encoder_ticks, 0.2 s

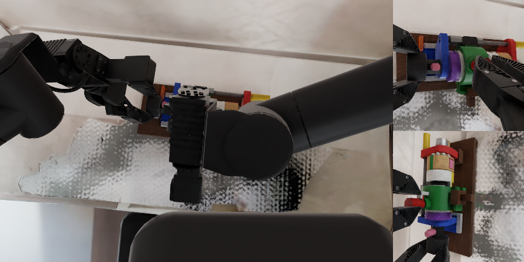R joints -84 -16 113 -122 42 26 83, 340 64 134, 41 0 -91, 0 100 0, 19. L joints 157 122 134 -120 -1 39 -62, 346 155 68, -2 -47 -88, -100 4 0, 44. Camera 135 36 855, 21 2 -98, 9 -100 0
1089,1861,3331,663,2528,2340,2993,19,3837,3440,3578,678,2038,2488,1342,44

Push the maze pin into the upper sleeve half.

1094,1865,3326,666,2528,2351,2998,0,3837,3440,3578,678,2038,2488,1342,0
